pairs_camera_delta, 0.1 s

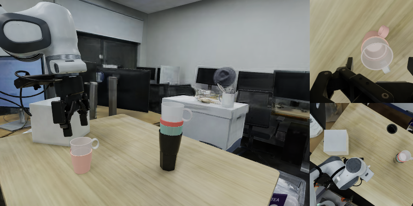R -234 84 523, 8 98 20, 9 -21 97, 87. Camera 336, 5 -98 -21

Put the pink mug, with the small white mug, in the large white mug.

position x=+6 y=+37 z=+6 rotation rx=+0.0 ry=+0.1 rz=-0.3 grip=+1
